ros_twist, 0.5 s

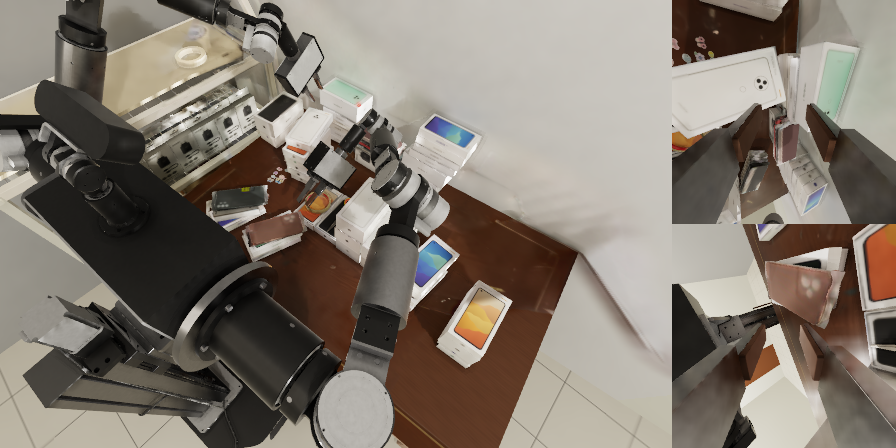R 371 -15 159, -81 15 -56, 49 -34 -80, 31. L 650 167 283, 42 -5 -90, 91 1 42, 40. Camera -21 -430 918, 42 33 -85, 61 -79 0

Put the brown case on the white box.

finished: true
